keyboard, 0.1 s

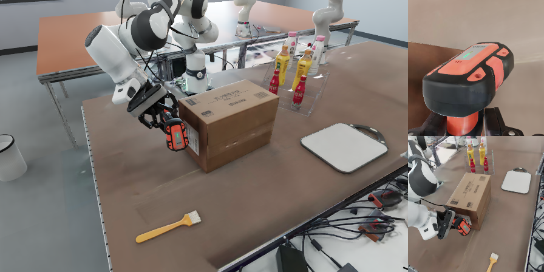R -113 466 673, 50 86 9, -79 49 -37, 38. Camera 665, 0 61 80, 100 0 0

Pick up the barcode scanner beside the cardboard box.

> f15 x38
